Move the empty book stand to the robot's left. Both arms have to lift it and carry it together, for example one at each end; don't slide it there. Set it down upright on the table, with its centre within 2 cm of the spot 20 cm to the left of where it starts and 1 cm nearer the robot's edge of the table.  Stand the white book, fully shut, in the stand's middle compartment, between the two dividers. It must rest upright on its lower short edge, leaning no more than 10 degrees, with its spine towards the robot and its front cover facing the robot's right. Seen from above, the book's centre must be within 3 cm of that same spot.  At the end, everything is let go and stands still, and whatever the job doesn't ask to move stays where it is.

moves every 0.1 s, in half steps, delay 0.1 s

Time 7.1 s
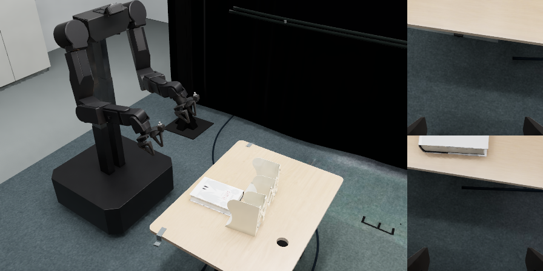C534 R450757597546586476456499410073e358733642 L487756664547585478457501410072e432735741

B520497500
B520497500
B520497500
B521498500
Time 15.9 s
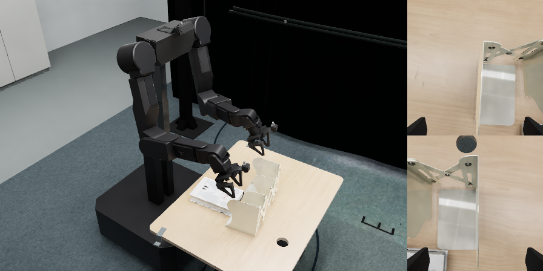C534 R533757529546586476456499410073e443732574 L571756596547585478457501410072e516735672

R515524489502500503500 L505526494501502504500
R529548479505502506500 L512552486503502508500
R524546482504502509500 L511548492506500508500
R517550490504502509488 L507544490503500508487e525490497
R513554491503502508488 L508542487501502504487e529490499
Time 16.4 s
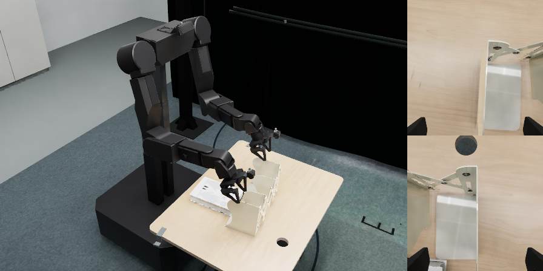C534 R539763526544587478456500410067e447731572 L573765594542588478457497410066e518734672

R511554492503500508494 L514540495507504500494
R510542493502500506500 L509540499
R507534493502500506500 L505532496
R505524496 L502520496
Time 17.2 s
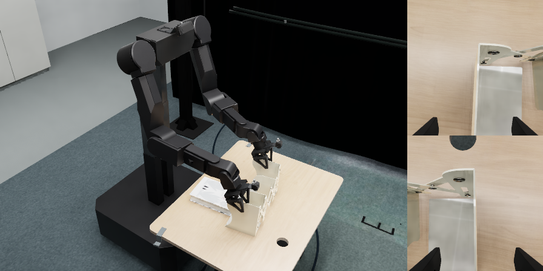C534 R542774524542589480455501411055e452729570 L576774592542588480456500410055e524732671

R503520498 L502516499
R503516498 L500514497
R502510499 L499506496e513494498
R500506497 L498502494e513494498
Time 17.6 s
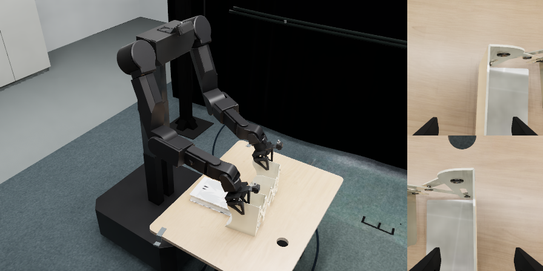C534 R542777523541589480455501411055e452728569 L576777592541589480457499410055e525732671

L505498496
hold
hold
hold
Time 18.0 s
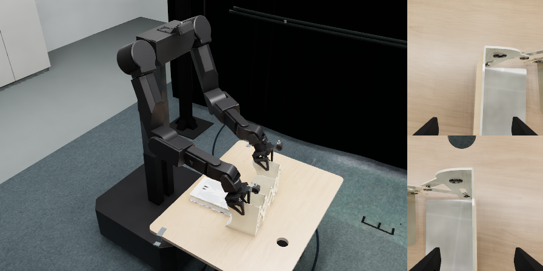C534 R542777523541589480455500411055e453728569 L576777592541589480456500410055e526731671

hold
hold
hold
hold
R501500502501500502460 L498500501501500502460
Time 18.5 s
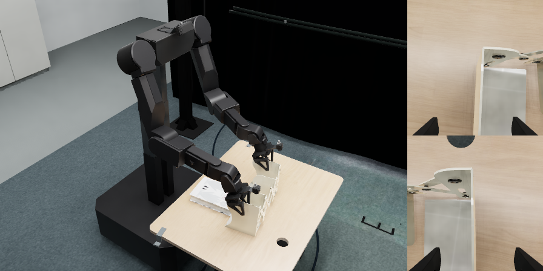C534 R542777523541589480455500411055e453728569 L576777592542589480456500410055e526731671

R501500502501500502460 L500498500501500502460
R500500500500500500460 L502498499500500500460
R497500500500500500480 L501500502500500500481
R496502498
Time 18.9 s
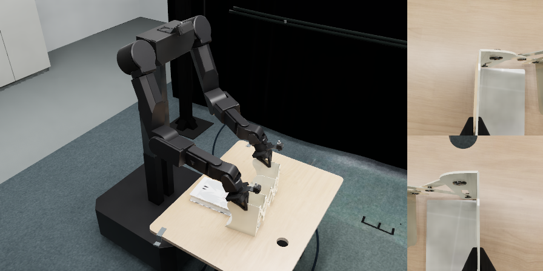C534 R543777523541589480456500410001e453728569 L577776592541589480455500411002e527731670

hold
R496500498
R496476498 L500478503
R496452498 L500452503
R499424496 L504424499
R506402491496502491499 L511400492493500493499
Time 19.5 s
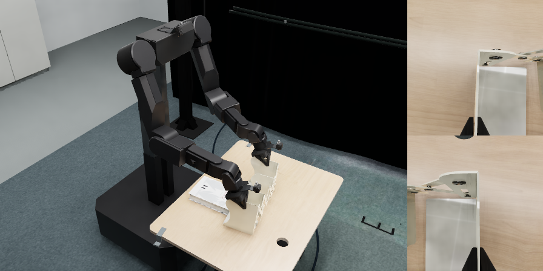C534 R541773525535592482457499410001e453728569 L574773594537591484455502410002e528730671

R508408487495504489499 L517406486491500491499
R506424484495504489499 L517420483490502490499e533484501
R504448485497502490499 L512444486491500491499e524486500
R504464485499502491499 L513460488494502492499
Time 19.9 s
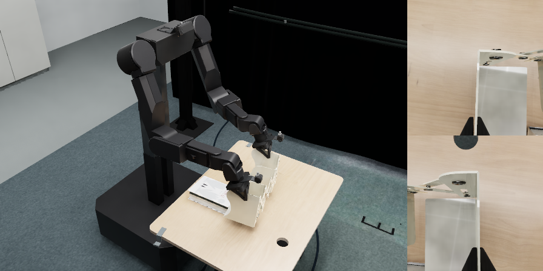C534 R542764525537591481457499410001e453728569 L575763594538591483455502410002e531729672

R501472484497504492499 L507470485494500495499
R501472484497504492499 L509470486494500495499
R501472484497504492499 L509470486494500495499
R501472484497504492499 L507470485494500495499
R501472484497504492499 L507470485494500495499
R501472484497504492499 L507470485494500495499
R501472484497504492499 L508470484494502495499
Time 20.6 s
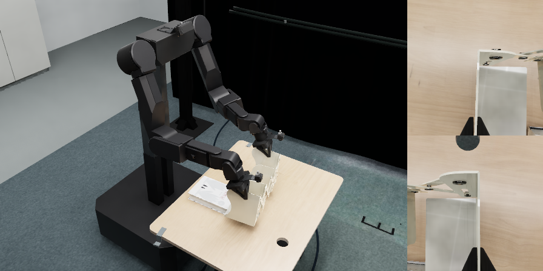C534 R542763525537591481457499410001e453728569 L575763594538591483455502410002e532729672

R502476486498502494499 L508472487494500495499
R501484492 L504480492495500496499
R501490494 L501486494
R501490494 L501486494
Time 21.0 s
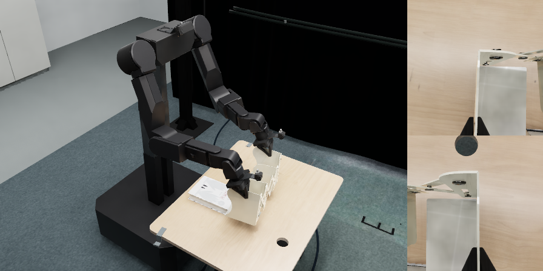C534 R542761524539590480456499410001e453728569 L576761593539590481455501411002e533728672

R501492494 L501486494
R501492494 L501486494
R501494494 L501490494
R501496494 L501492494
R499496496 L502494496
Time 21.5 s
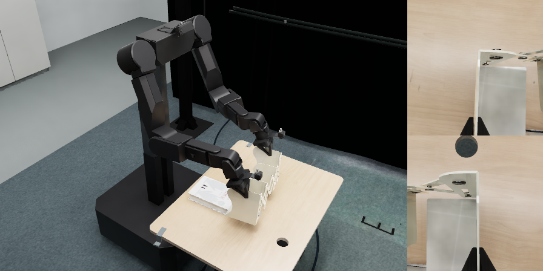C534 R543760524540590481456500410001e453728569 L576760593540590481455501411002e533728672

R499496496 L502494496
R499496496 L500494497
R499498496 L502494499
R499498496 L502496499
R499498496 L502496499
R499498496 L500496497
R499498496
R499498496 L502496499
R499498496
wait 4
R516498523 L516496526
R534494547498498501499 L530492552500498500499
R535494549 L530494552
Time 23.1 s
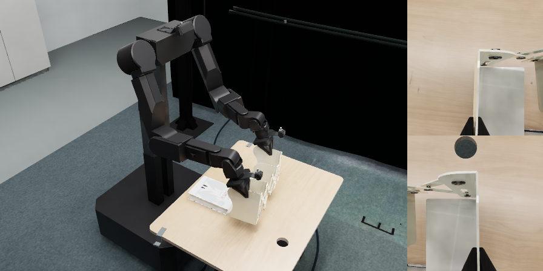C534 R544760526539590480455499411002e455728570 L577758594540589479454500411002e533728674

R539496558 L537500562502494499499
R542498561 L534502561
R549498571500496497499 L539502575
R551502577500494497499 L544506582503494500499
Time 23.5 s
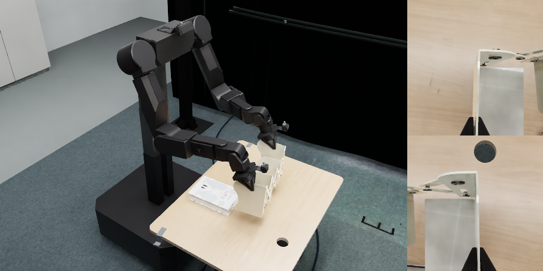C534 R551759536540590481456500410001e460729575 L584757605541589480456500410002e536729683

R550504573 L542510578501494502499
R548508574500496500499 L540514580501494502499
R533510553e520496510 L527512557503494500499
R535510551501496502499e519494506 L527512557504494502499
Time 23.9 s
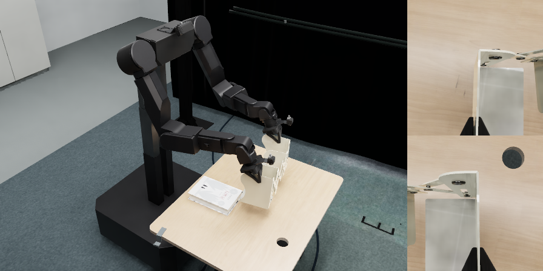C534 R560760548540590481458500409001e465729580 L591758617542589481458501409002e538728693

R539510554 L528514559e516488550
R547512569500494500499 L538514574e515484563
R549528578502494499499 L542528583504494499498
R543540570 L535544576503494500499
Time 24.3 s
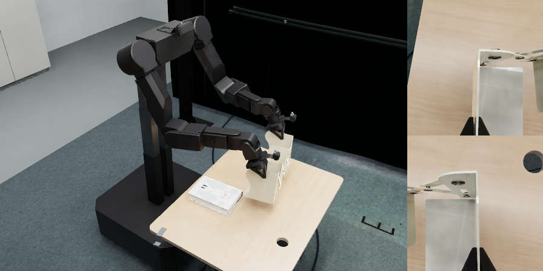C534 R567761557542589481460500409001e470728582 L597760627543588480459500409002e539727701

R525538551501496504499e522492506 L521544556504494505499
R511548539502496506499e512492496 L512552543506496505499
R509548523 L508556529
R502550520 L502558523504498505498
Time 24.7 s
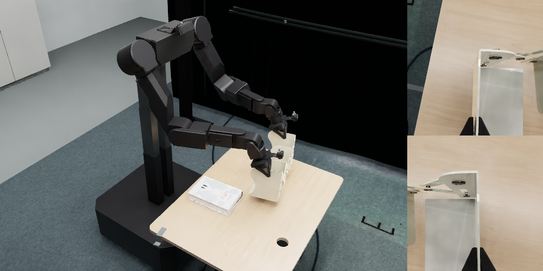C534 R571768562542589481461500408001e473727584 L601766633544588480459500409002e538727706

R499546523 L500552524505496506499
R500540520 L501546522505496506499
R500534517e504494492 L501540519504496505499
R498530518e503494488 L498536518502496506499
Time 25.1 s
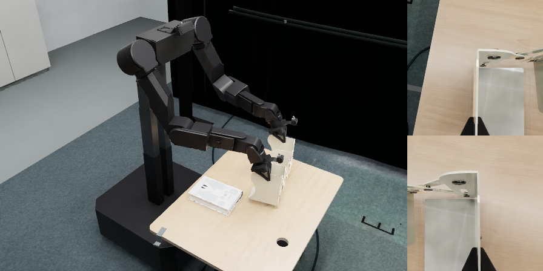C534 R572774564542589483460501409002e474726584 L601772634544588481459501409002e537727706

R497524510 L496534515502496506499
R497524510 L498532514502496506499
R496522508 L497528512502496506499
R496522508 L495528513502496506499
